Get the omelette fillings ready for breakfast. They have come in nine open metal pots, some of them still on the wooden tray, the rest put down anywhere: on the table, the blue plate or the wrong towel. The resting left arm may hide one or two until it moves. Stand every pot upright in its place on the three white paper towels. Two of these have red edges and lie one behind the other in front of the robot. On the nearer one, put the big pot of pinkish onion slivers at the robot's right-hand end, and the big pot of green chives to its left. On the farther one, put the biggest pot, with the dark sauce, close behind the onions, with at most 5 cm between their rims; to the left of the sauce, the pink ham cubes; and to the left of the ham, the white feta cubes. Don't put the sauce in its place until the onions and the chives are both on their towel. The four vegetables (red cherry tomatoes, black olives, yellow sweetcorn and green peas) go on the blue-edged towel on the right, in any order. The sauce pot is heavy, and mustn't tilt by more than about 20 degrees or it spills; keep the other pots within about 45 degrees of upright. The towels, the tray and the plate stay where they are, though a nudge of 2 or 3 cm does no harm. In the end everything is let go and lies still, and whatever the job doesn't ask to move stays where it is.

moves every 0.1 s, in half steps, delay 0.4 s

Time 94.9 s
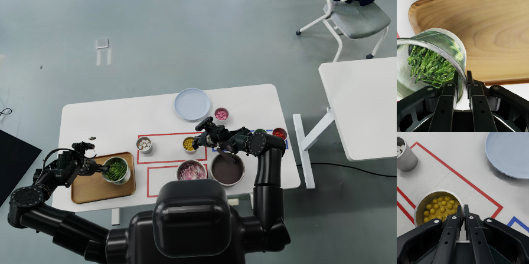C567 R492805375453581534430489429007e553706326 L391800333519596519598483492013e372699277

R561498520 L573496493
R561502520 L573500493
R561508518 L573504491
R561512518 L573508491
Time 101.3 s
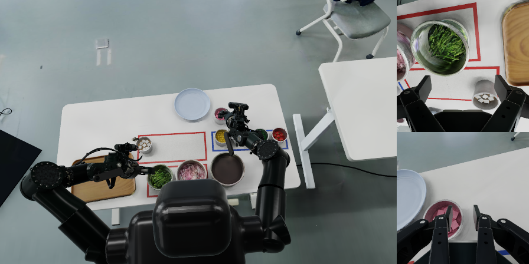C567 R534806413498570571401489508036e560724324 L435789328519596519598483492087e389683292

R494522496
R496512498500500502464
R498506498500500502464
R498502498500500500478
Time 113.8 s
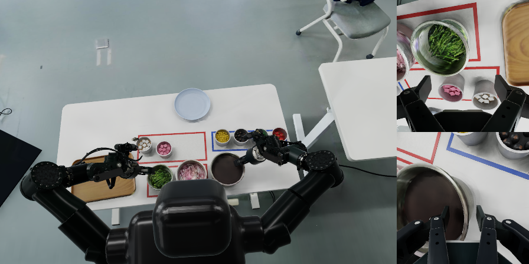C567 R541808344463593506414468460033e594705307 L435789328519596519598483492087e389683292

R498500498500500502488
R498500498500500502488
R498488498
R498476500
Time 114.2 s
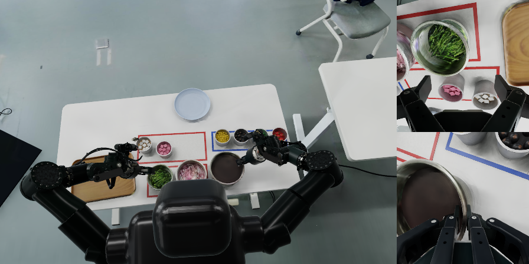C567 R542808344464593506414469460013e594705307 L435789328519596519598483492087e389683292

R496460502
R491448511
R491462509
R491480509
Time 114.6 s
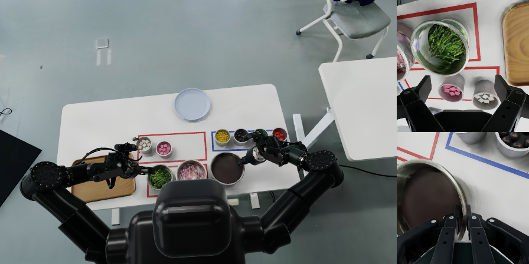C567 R543807342464593504414469460013e595704306 L435789328519596519598483492087e389683292

R491490507
R491490507
R491490507
R491490507
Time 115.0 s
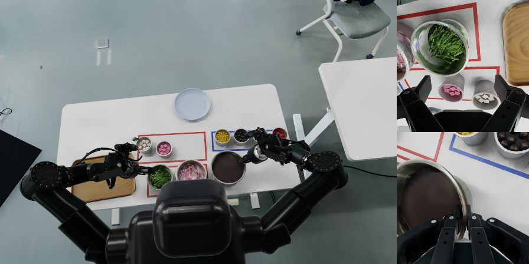C567 R543802343464593505414469460013e596701305 L435789328519596519598483492087e389683292

R494492506
R496494504
R498496502
hold
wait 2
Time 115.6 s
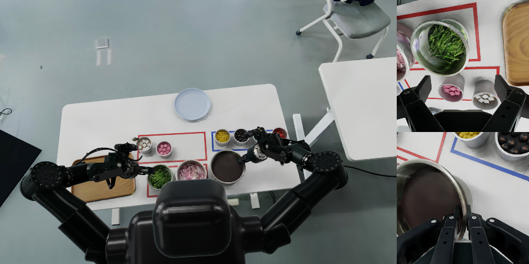C567 R542801344463593506414469459013e596701305 L435789328519596519598483492087e389683292

hold
R499484512
R498468524500502500490
R495452542502506500490
R495446548502506498490
R492452554502508498490
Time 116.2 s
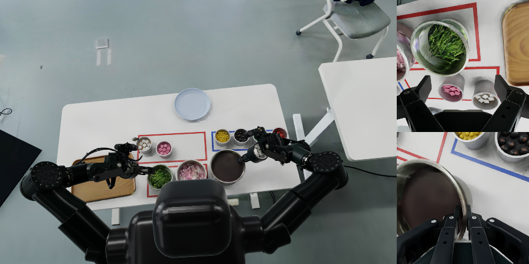C567 R542800344463593505414468460013e596701305 L435789328519596519598483492087e389683292

R488458559502508500490
R480476565502510500490
R473490568502512498490e447492543
R464498564500510498490e439494544
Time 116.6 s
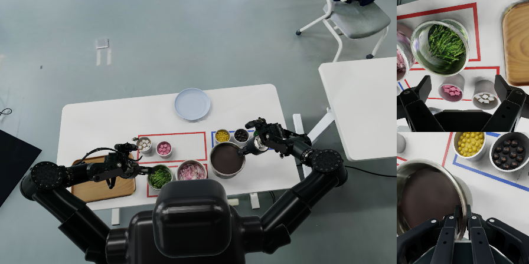C567 R541790352463593507412468464013e593697307 L435789328519596519598483492087e389683292

R456500559500510498490
R445500550502512500490
R441502540502512498490
R438502532500512498490
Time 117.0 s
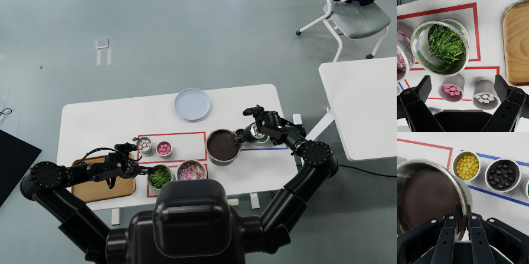C567 R537787363464593509410468471013e586696312 L435789328519596519598483492087e389683292

R434500528500510498490
R431502517502510496490
R429500511502510498490
R434514502500508498490
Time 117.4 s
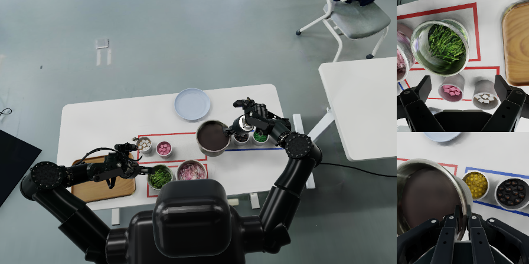C567 R526787372464593513408467479013e575697319 L435789328519596519598483492087e389683292

R440530500502506498490
R454548499502506498490
R464556496
R480542497
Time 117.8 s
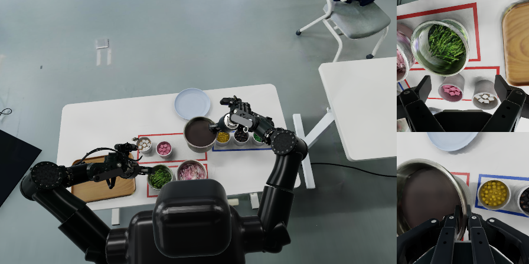C567 R512787375466593515406468487013e566698323 L435789328519596519598483492087e389683292

R488534499500502498490
R492534503
R496534504
R498526500
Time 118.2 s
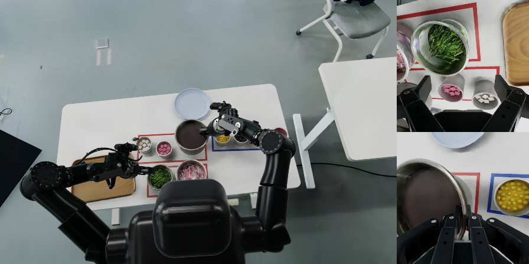C567 R502796374467593517406468490013e559703325 L435789328519596519598483492087e389683292

R500520502
R502518504
R504518506
R504518504
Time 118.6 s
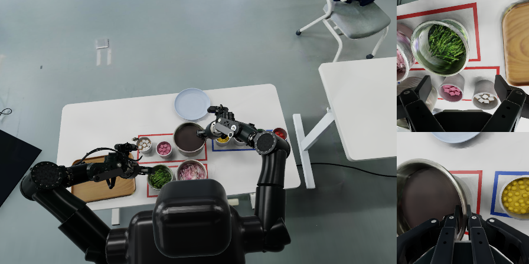C567 R500802374467593517406468490013e556707326 L435789328519596519598483492087e389683292

R502516504
R504518502
R504512504
R504506504500502498534
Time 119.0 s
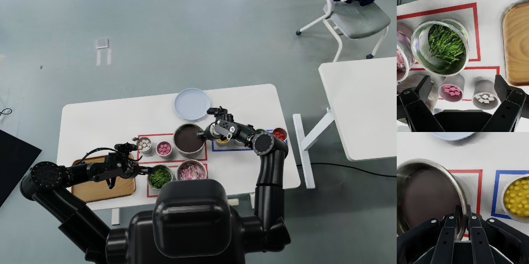C567 R500805374467593517406468491013e555710326 L435789328519596519598483492087e389683292

R504502504502502498534
R510506501500500496527
R514512497498500496508
R514510499
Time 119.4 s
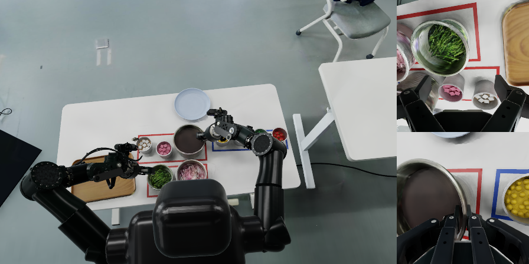C567 R499807374466593517406468491016e554711326 L435789328519596519598483492087e389683292

R510510495
R506506498
R504504500
hold
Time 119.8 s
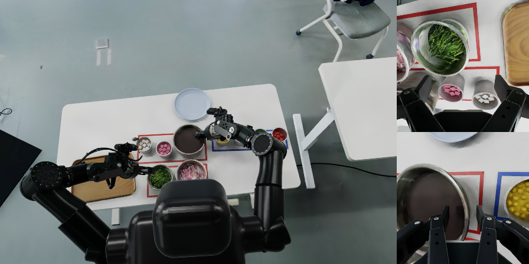C567 R499807375466592518406467492046e554711326 L435789328519596519598483492087e389683292

hold
hold
hold
R506482500
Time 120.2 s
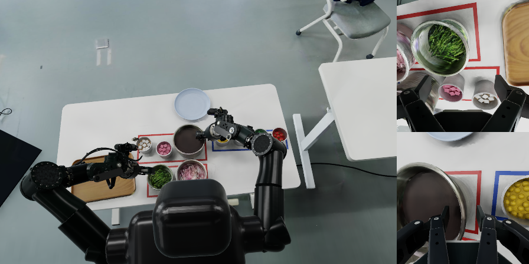C567 R500807375467593518406468492046e555711326 L435789328519596519598483492087e389683292

R514464501
R520442505
R524434504
R534440494502500500540
R545450483502500500540
R554460474502502500530
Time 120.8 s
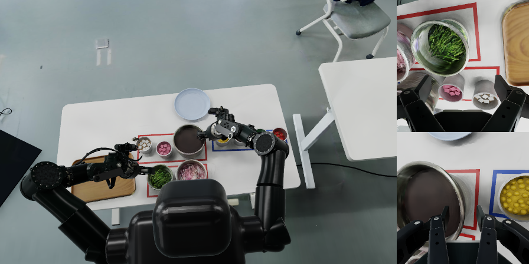C567 R502802374468593517405469491046e558707326 L435789328519596519598483492087e389683292

R558466472502502500510
R558472470
R558472470
R556474468
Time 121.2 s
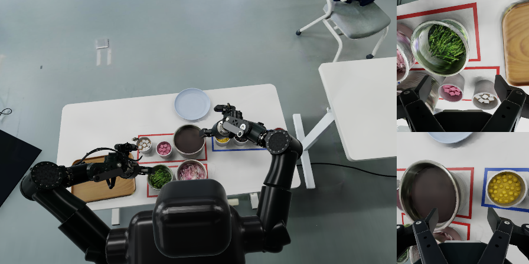C567 R509793371468593517405469491082e565699323 L435789328519596519598483492087e389683292

R556474468
R556478466
R558478468
R558482466
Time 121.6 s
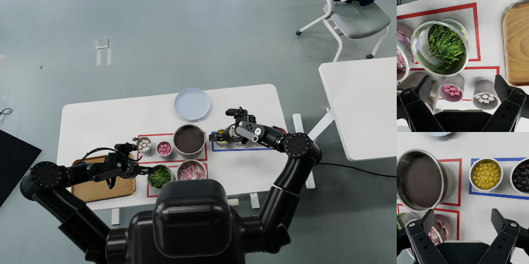C567 R520789363468593517405469491088e576693317 L435789328519596519598483492087e389683292

R556484466
R557488464
R557488464
R559492464
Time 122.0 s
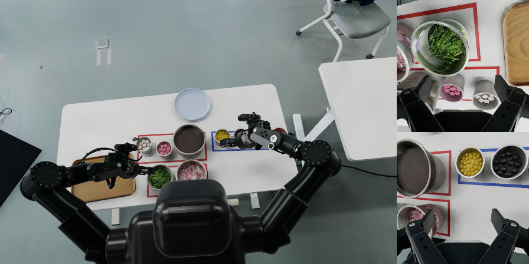C567 R534785355468593517405469491088e588689308 L435789328519596519598483492087e389683292

R559494464
R557498464
R557500464
R557502464
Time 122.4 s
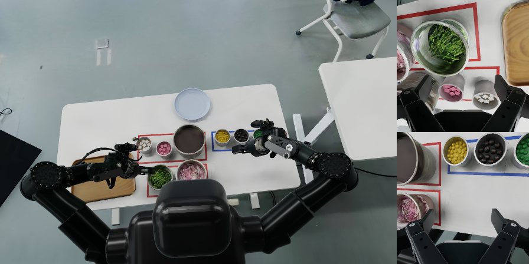C567 R544783348468593517405470490088e597688299 L435789328519596519598483492087e389683292

R557504462
R553506463
R544508471
R534506476
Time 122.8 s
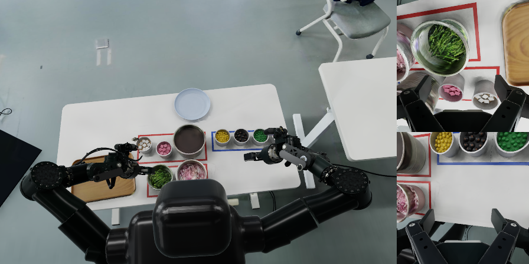C567 R556784340468593517405470490088e604690287 L435789328519596519598483492087e389683292

R519502487
R515502489
R517502489
R517504487
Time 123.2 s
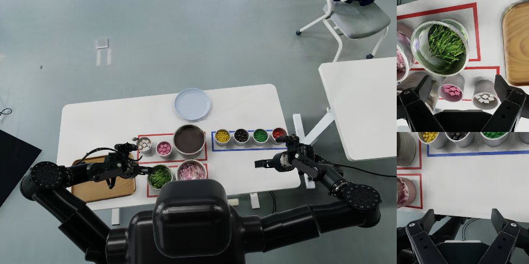C567 R566785333468593517405469490088e609692276 L435789328519596519598483492087e389683292

R515502491
R513502491
R513502493
R511502493
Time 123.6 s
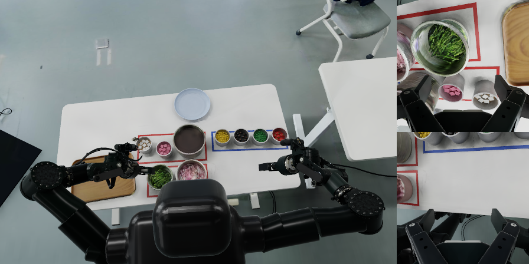C567 R569786331468593517405469491088e610693273 L435789328519596519598483492087e389683292

R511502493
R506500496
hold
hold
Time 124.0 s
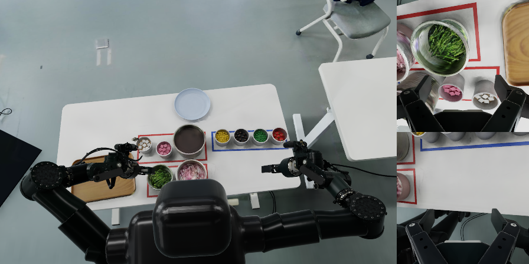C567 R572787329468593517405469491088e610693270 L435789328519596519598483492087e389683292

hold
hold
hold
hold
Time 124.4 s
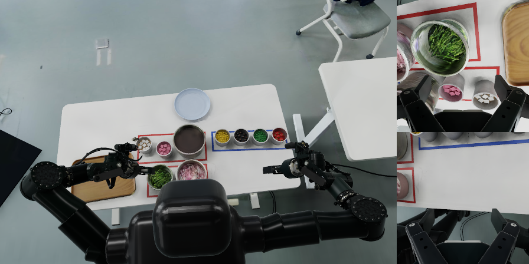C567 R573787328468593517405469491088e611693269 L435789328519596519598483492087e389683292

hold
hold
hold
hold
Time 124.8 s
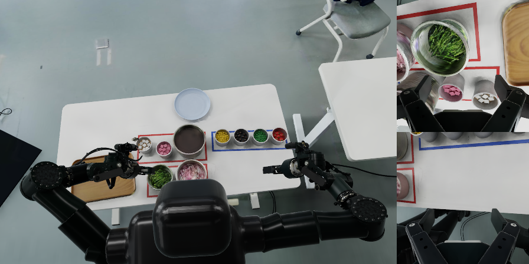C567 R573787328468593517405469491088e611693269 L435789328519596519598483492087e389683292

hold
hold
hold
hold
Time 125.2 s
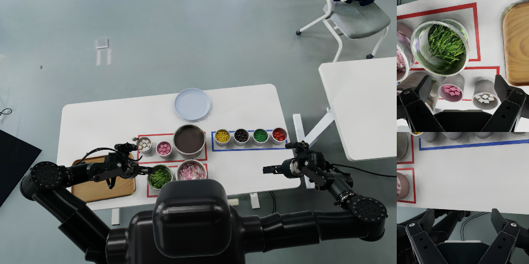C567 R573787328468593518405469491088e611693269 L435789328519596519598483492087e389683292

done
